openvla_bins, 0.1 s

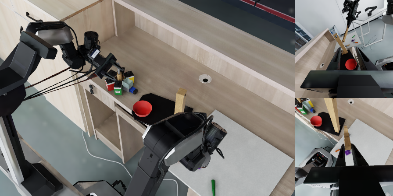R 168 132 1027, 10 -18 98, 99 5 -9, 18. L -116 -95 1178, 76 51 -41, -61 78 -14, 42. Camera 1073, 0 -66 -75

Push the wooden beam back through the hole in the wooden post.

124 128 124 132 120 117 0 128 128 127 128 128 128 101
